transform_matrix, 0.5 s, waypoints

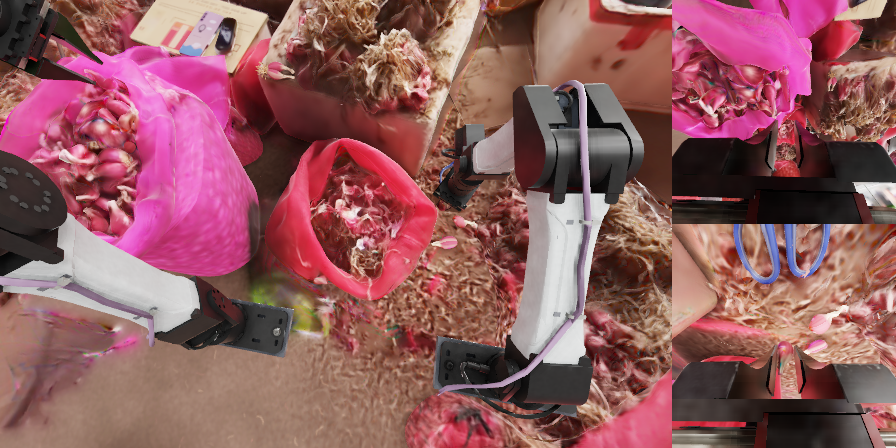R 370 -171 77, 17 -5 -98, -48 -88 -4, 26. L 316 430 555, 30 12 -94, 92 -30 26, 25. Camera 59 4 871, 26 13 -96, 17 -98 -8
right matrix: 0.861 -0.480 0.166 0.370 -0.479 -0.876 -0.052 -0.171 0.170 -0.035 -0.985 0.077; gripper: 0.026
left matrix: 0.247 0.920 0.305 0.316 0.947 -0.296 0.124 0.430 0.204 0.258 -0.944 0.555; gripper: 0.025

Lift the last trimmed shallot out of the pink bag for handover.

right matrix: 0.855 -0.504 0.123 0.354 -0.498 -0.864 -0.080 -0.178 0.147 0.007 -0.989 0.056; gripper: 0.000
left matrix: 0.233 0.925 0.299 0.322 0.935 -0.298 0.193 0.456 0.268 0.235 -0.935 0.549
